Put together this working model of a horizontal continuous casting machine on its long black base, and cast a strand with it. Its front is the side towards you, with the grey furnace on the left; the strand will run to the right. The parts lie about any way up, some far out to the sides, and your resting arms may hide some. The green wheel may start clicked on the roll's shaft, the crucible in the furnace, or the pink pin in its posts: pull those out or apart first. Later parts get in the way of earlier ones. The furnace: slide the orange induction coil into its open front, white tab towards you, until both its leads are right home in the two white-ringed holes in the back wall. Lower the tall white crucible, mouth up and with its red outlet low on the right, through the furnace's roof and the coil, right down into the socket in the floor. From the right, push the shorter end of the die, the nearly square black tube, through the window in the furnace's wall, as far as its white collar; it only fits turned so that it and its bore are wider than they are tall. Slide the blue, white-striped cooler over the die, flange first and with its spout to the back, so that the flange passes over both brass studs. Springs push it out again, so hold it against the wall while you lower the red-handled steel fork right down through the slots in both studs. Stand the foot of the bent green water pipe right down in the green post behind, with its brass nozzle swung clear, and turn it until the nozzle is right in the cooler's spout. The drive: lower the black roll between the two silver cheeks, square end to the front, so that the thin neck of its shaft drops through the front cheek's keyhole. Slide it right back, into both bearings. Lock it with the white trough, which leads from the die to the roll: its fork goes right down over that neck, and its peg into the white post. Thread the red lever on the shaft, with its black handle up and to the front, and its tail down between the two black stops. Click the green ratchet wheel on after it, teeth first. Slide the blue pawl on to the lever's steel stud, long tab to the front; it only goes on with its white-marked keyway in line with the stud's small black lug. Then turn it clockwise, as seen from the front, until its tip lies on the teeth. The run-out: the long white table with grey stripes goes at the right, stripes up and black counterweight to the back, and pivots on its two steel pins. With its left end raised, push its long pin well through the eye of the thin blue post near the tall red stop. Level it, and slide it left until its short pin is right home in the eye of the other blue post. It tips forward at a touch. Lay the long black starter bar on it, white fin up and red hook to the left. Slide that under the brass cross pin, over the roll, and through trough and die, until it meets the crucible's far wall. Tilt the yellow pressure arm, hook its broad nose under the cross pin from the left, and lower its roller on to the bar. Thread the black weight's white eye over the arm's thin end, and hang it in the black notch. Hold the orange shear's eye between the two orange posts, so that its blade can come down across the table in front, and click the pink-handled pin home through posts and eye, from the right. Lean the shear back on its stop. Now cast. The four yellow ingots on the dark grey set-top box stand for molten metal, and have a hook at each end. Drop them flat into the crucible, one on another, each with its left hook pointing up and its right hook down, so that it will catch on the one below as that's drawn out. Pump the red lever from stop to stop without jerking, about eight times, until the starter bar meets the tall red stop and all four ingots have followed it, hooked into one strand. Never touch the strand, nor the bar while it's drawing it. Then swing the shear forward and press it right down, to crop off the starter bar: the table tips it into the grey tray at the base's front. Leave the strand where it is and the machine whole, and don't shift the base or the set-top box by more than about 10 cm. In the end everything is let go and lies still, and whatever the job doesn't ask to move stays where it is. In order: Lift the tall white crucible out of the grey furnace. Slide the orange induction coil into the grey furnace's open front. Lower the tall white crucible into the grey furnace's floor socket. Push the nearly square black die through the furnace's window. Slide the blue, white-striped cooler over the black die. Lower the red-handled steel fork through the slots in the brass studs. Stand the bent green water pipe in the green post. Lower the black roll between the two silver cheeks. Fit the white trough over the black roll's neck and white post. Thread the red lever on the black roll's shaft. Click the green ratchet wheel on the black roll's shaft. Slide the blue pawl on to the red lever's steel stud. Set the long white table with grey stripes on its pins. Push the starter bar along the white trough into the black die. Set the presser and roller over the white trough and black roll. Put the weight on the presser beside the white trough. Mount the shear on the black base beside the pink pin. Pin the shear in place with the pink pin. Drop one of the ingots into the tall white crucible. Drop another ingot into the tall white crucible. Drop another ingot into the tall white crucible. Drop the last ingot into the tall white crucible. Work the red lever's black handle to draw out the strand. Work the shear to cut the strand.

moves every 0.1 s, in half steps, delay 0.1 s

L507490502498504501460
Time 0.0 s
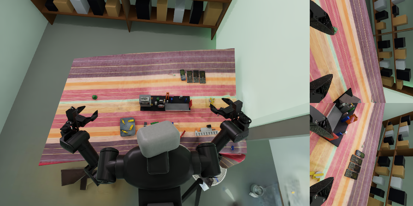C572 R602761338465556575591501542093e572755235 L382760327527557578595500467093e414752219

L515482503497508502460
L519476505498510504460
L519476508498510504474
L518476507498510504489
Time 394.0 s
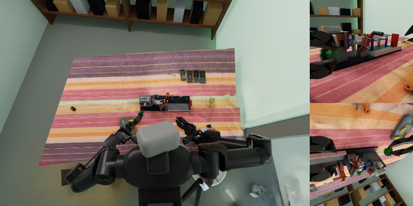C572 R535793310439544566514424564020e628699248 L470798319558540571476592468022e388732210

L530504500503510510490
L536502498503510510490
L536500498503510508490
L535502496503512508490
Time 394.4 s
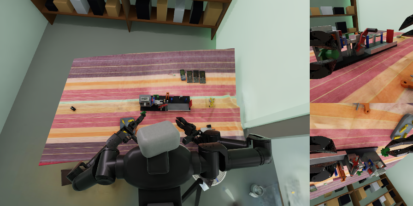C572 R535793310439544566514424564020e628699248 L475799319560543568468590471022e389733212

L526502498503510508490
L526504498503508508490
L530504497503510508490
L534504499502510509490
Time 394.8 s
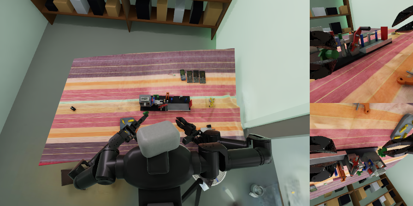C572 R535793310439544566514424564020e628699248 L480799319562545565461589476022e391735214

L531506501503510510490
L534504499504510509490
L529504498503508508490
L527506499500510507490
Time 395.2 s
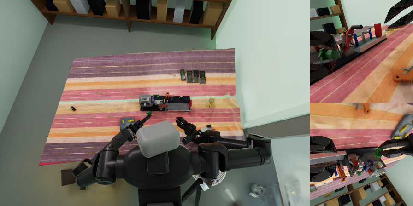C572 R535793310439544566514424564020e628699248 L486800319562547562454586480022e393738217

L528506501502510509490
L530506503504510509490
L533506497504510509490
L532508499503510510490
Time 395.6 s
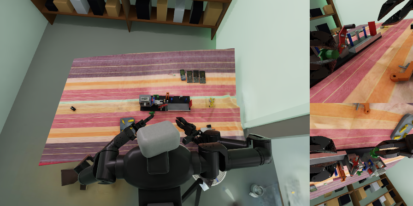C572 R535793310439544566514424564020e628699248 L491801319563550559447584485022e395740220

L527504499502510509490
L527504502503510508490
L527506502503508508490
L529508498502508509490
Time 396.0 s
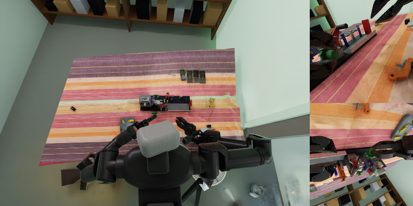C572 R535793310439544566514424564020e628699248 L496802319564553556441581490022e397743224

L527506499502508509490
L524504502503508508490
L521504501502508506490
L519506498502506506490
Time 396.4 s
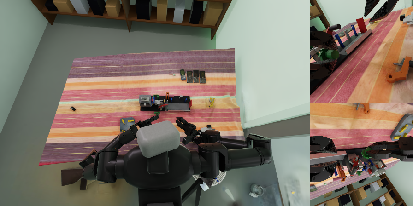C572 R535793310439544566514424564020e628699248 L501803319564556553437577495022e399745227

L516504501501504504490
L514506502500504503490
L510506507501504504490
L509506506
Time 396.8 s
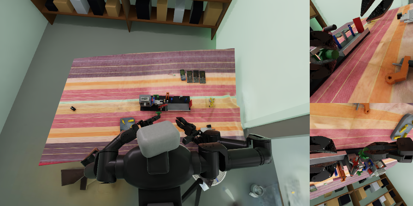C572 R535793310439544566514424564020e628699248 L504803319564557552434575497022e401746229

L511506504502504503490
L509506506
L509506506500504503490
L509506506
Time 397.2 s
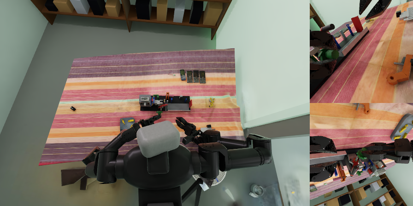C572 R535793310439544566514424564020e628699248 L505804320564558551433574499022e402747231

L509506506500502503490
L510506503501504504490
L509504506
L508506507
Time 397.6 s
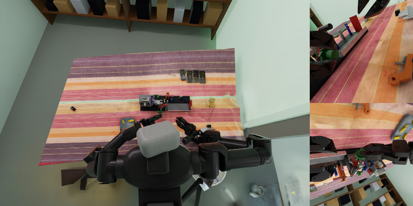C572 R535793310439544566514424564020e628699248 L507805321564559550432573500022e403748233

L509506506502502503490
L510506503501504504490
L507504502
L502502503
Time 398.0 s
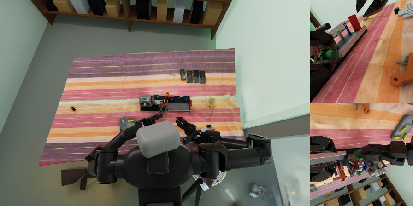C572 R535793310439544566514424564020e628699248 L508805322563560549430572502022e405748234

L502504499
L502504499
L503502498
L503502498
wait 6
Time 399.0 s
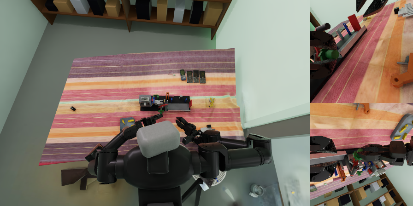C572 R535793310439544566514424564020e628699248 L509806322563560549430572502022e405749235

hold
L497500500501500494490
L497498500500500487490
L492502506498500491490
L492504513
L497500512
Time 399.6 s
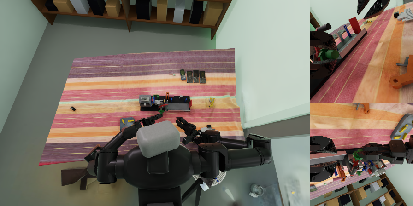C572 R535793310439544566514424564020e628699248 L509806323567557548434575502022e404748235

L500498513
L500498513
L500496513
L500496513
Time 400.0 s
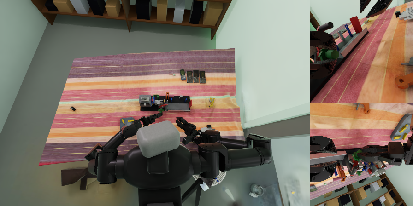C572 R535793310439544566514424564020e628699248 L509806325567557548434575502022e405748236

L500498513
L498498514
L498498511
L498498511
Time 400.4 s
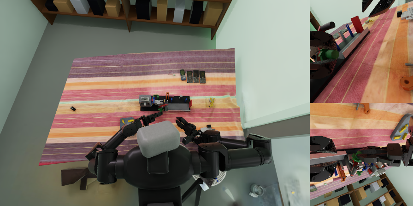C572 R535793310439544566514424564020e628699248 L509806326567557548434575502022e405749238

L498496511
L500496513
L498496511
L498498511
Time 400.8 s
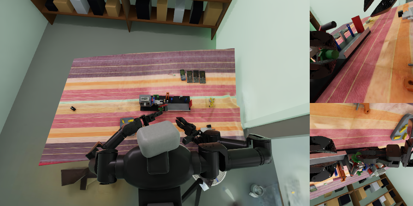C572 R535793310439544566514424564020e628699248 L509806328567557548434575502022e406749239

L498498514
L499496516
L498496511
L498498507
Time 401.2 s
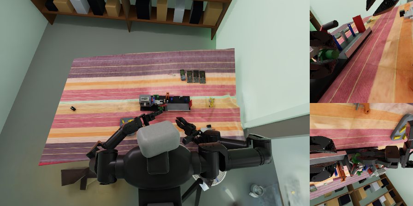C572 R535793310439544566514424564020e628699248 L509806330567557548434575502022e406749240

L498498504
L498498504
L498496504
L498496504
L498496504
L498498504
L498498504
L500498503
L500498503
L500498503
L498498504
L498498504
L500498503500498500516
L500498503500498500516
L500498503500500500514
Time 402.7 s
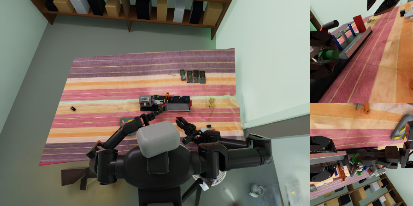C572 R535793310439544566514424564020e628699248 L509806330567557548434575502027e406749240

L500498500500500500506
hold
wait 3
R511500494497500500507 L496498495
R523500490496500498507 L492494493
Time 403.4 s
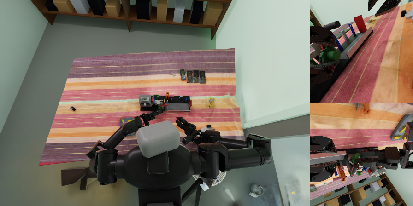C572 R535793310439544566514425564020e629698247 L509805330567557549434575502036e406749240

R530500487495500496506 L490494493
R528502487493502498500 L488494494
R528502487493502498500 L490494493
R528502484493500498500 L490492493
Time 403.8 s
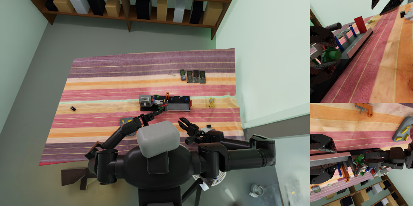C572 R540793308440547565514427566026e630694246 L507804329567557549434575502036e404748239

R519502488 L494494495
R520504490495502496500 L490494493
R525504486493502498500 L486490491
R529502483493502498500 L484488489
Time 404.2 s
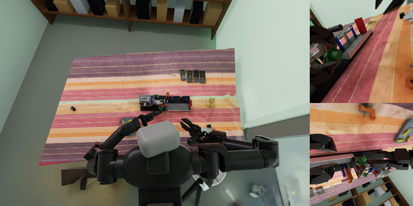C572 R545793306441550563513429569026e630690244 L505802328567557548434576502036e402747238

R529504483493502498500 L484488489
R529504483492500496500 L483490488
R529504485492500496500 L483490488
R530502487493502498500 L484488489
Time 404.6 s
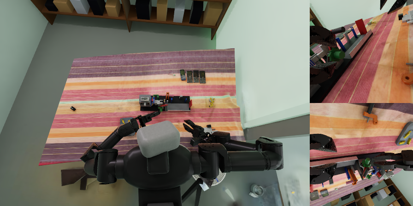C572 R550793303443554561512432572026e631685243 L502800326567557549434575502036e399745236

R523500490 L488490491
R524502489495502496500 L492496496
R528504487493502498500
R528502484493500498500
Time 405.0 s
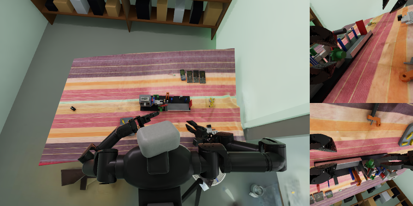C572 R555793302444557560512434574026e631682241 L500798324567557549434575502036e397744234

R531504484495500496500
R531504484493502498500
R531504484492502496500
R531504484492502496500
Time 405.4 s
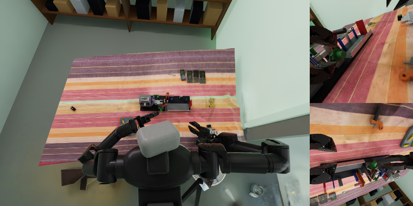C572 R560793299445560558512437577026e631678240 L500798324566557548434575502036e397744234

R523502487
R524502489496502498500
R528502487495502496500
R531502484492502496500
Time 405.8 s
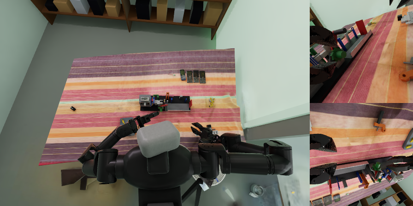C572 R565793297447563556512439579026e631674239 L500798324567557548434575502036e397744234

R529502483493500498500
R531502484493500498500
R532504486493502498500
R530502487495502496500
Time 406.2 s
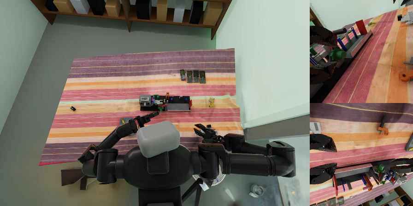C572 R570793294448566554511443581026e630671238 L500798324567557548434575502036e397744234

R524504489495502496500e498484507
R523502487493502498500e498484507
R525500486493500498500
R532502486495500496500
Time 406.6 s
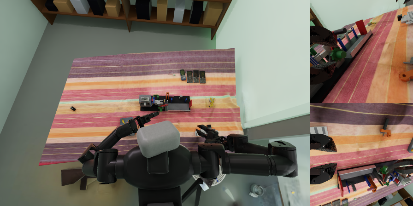C572 R575794292449569552512446583026e630668238 L500798324567557548434575502036e397744234

R532502489495502496500
R530502487493502498500
R529502485493500498500
R532502486495502496500
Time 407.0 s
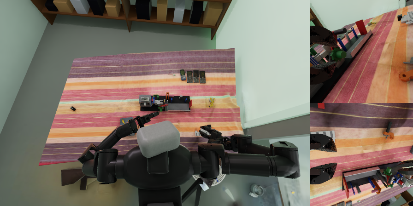C572 R580794290451572549511449585026e629666237 L500798324567557548434575502036e397744234

R524502489495502496500
R523502487493500498500
R526500485493500498500
R533500487495502496500
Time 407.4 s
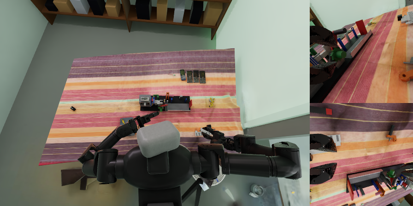C572 R585794287452574547511452587026e629664237 L500798324567557548434575502036e397744234

R530502487495502496500
R531502484493502498500
R531502484493502498500
R531502484492502496500
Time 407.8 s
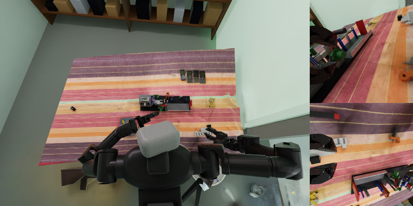C572 R591794285454577544511455589026e628662237 L500798324567557548434575502036e397744234

R523502487495500496500
R524500489496500498500
R528500487496502498500
R532502486495502496500
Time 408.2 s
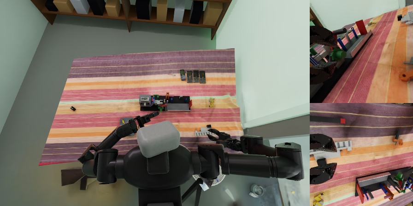C572 R595794283455579542511458590026e628661237 L500798324567557548434575502036e397744234

R529502483492502496500
R531502484492502496500
R530500487493500498500
R530500487493500498500
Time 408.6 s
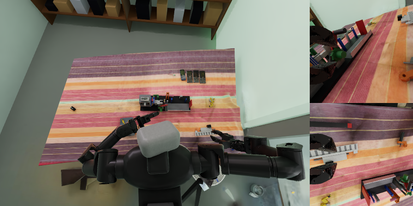C572 R601794280457582539511462592026e628659236 L500798324567557548434575502036e397744234

R526500491
R523500490496502498500
R526500488495502496500
R531500484493502498500
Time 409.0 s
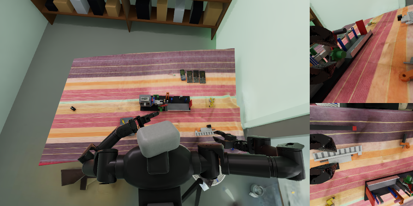C572 R606794278458583536511465593026e627659237 L500798324567557548434575502036e397744234

R531500484493502498500
R532502483493502498500
R528502484493500498500
R531502484494500495500e498496511
